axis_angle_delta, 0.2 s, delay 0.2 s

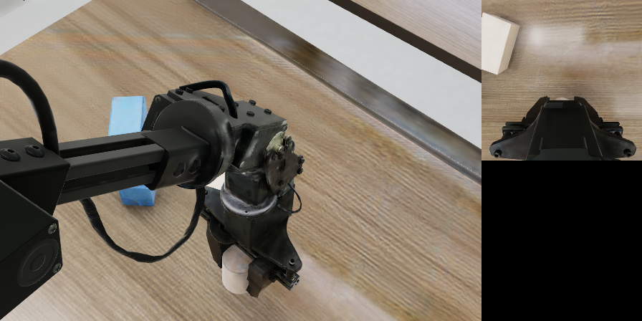R 279 35 52, -2 0 -100, -1 -100 0, 28. Camera 42 -189 596, 45 43 -78, 69 -72 0

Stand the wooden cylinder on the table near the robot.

position: -2.7 -0.7 -0.9; rotation: 0.05 -0.21 -0.98 3.7; gripper: 1.7
